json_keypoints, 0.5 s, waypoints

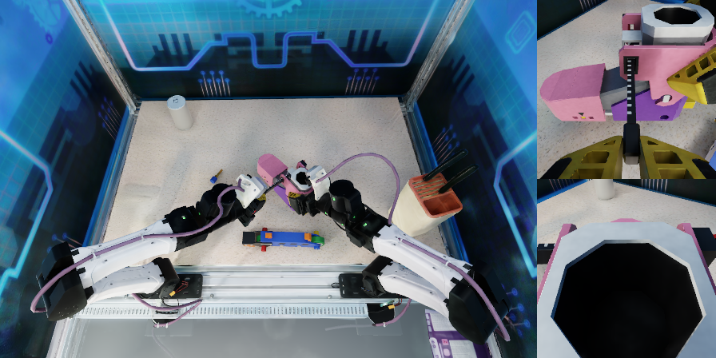R 250 -94 167, 69 60 -41, 64 -77 -5, 73. L 211 26 198, 60 -66 -46, -76 -64 -7, 10. Camera -164 -8 951, 49 1 -87, 0 -100 -2
{"right": {"points": [167.7, -166.4, 215.8, 220.5, -58.8, 169.2, 279.7, -129.9, 164.3]}, "left": {"points": [139.2, 104.4, 253.5, 199.6, 16.2, 196.9, 222.2, 35.3, 199.1]}}

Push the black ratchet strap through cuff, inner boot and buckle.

{"right": {"points": [168.7, -167.3, 216.9, 224.2, -63.7, 170.0, 276.2, -124.6, 165.6]}, "left": {"points": [152.9, 89.7, 250.8, 217.1, 4.8, 194.6, 232.4, 17.5, 196.3]}}
